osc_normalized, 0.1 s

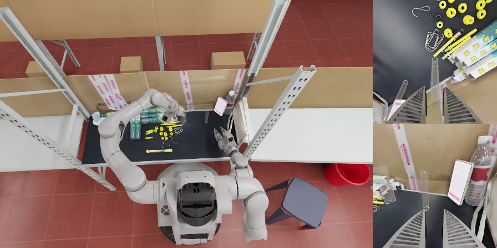R 479 -204 104, 87 24 -42, 26 -97 0, 32. L 580 37 170, 33 -27 -91, 65 76 0, 33. Camera -173 45 1453, 46 -2 -89, -5 -100 0

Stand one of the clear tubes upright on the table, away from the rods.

[0.000, 0.000, 0.000, 0.000, 0.000, 0.000, 0.45, -0.003, -0.001, -0.001, 0.000, 0.000, 0.000, 0.43]
